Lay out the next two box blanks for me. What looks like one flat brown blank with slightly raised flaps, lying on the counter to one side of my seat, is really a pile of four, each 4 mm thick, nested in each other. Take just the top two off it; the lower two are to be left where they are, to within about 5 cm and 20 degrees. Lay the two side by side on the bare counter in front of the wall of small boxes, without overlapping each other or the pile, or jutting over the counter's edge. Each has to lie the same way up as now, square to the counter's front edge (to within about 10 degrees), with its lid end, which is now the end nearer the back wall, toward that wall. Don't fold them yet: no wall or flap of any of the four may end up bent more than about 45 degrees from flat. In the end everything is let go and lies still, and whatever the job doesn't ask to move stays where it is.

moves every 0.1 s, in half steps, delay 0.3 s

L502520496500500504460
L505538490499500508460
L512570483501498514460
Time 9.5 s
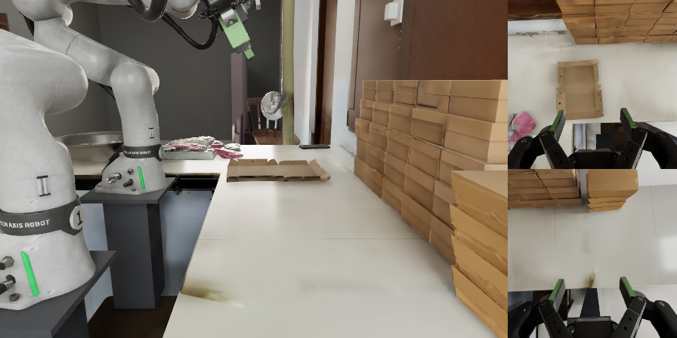C513 R498490377546589500498501400085e350445395 L503484547551586501500501400086e352445530

L518594478500498518460
L527622469499496524460
L532644461499496528460
L537664456499496532460
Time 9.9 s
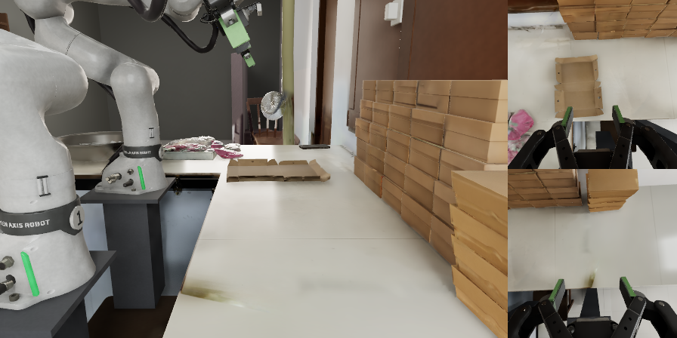C513 R498490377546589500498501400085e350445395 L503490546547588500499501400059e354443530

L539674450496496534465
L542680448496496536474
L544684448496494538483
L546684448496494538493
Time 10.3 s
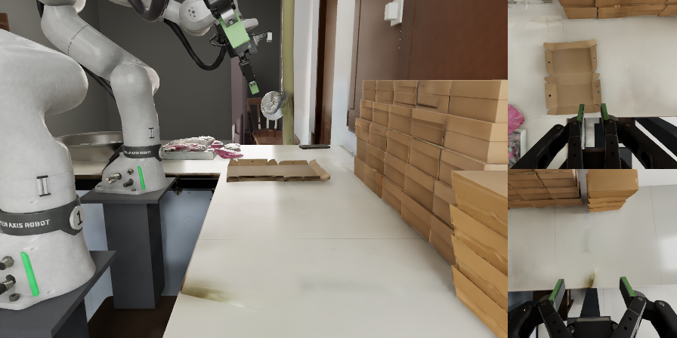C513 R498490377546589500498501400085e350445395 L505511542534594502500502400022e366433531

L548682449496494538500
L549670451496494534500
L549662453497496530500
L543644458498496520500
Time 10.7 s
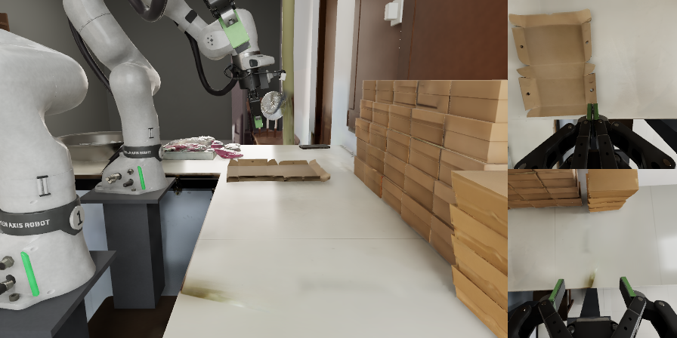C513 R498490377546589500498501400085e350445395 L508538536516599501502501400000e392421532

L536630462499496514500
L528610463497496506500
L524594462
L520570458
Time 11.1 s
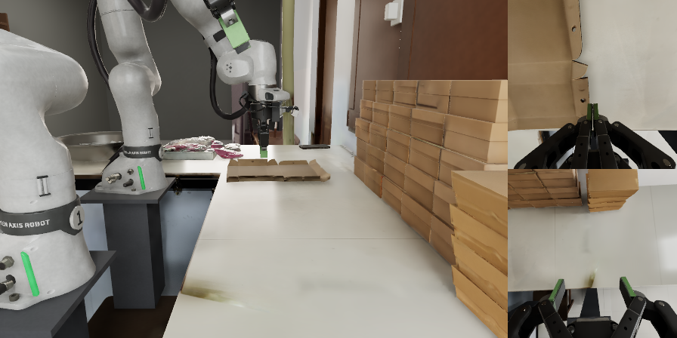C513 R498490377546589500498501400085e350445395 L511558532503600501502501400000e420417532

L519552454
L519534454
L519524456
L517512468
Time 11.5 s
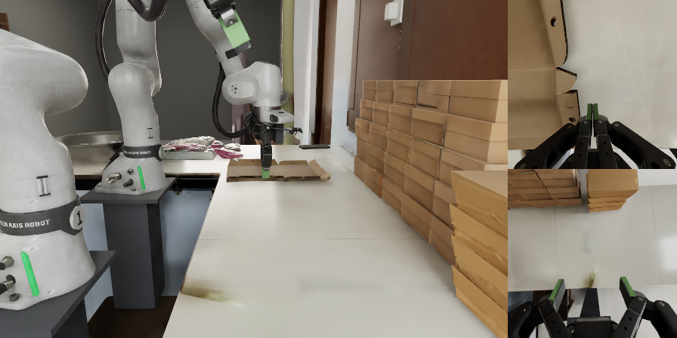C513 R498490377546589500498501400085e350445395 L512575527499600500503500400000e440421532

L514504479
L513500487
L511496491
L511496491
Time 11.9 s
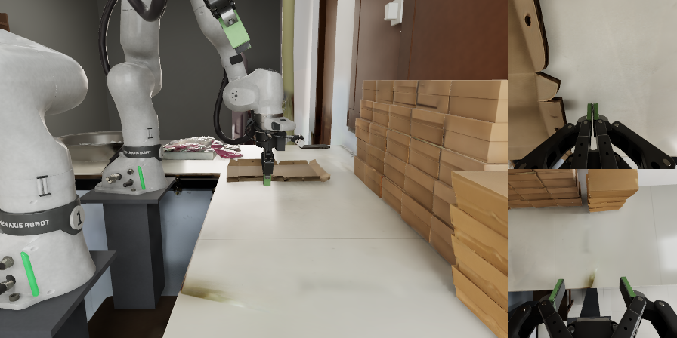C513 R498490377546589500498501400085e350445395 L513579523499600500503500400000e445423530

L511496491
L509496491
L507498493
L502500496
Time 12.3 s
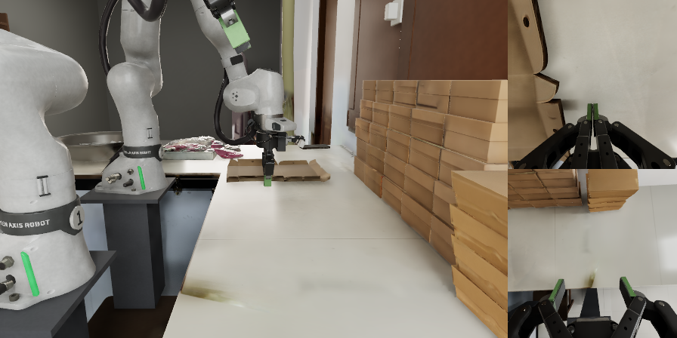C513 R498490377546589500498501400085e350445395 L513579522499600500504500400000e445423530

hold
hold
hold
L499498508
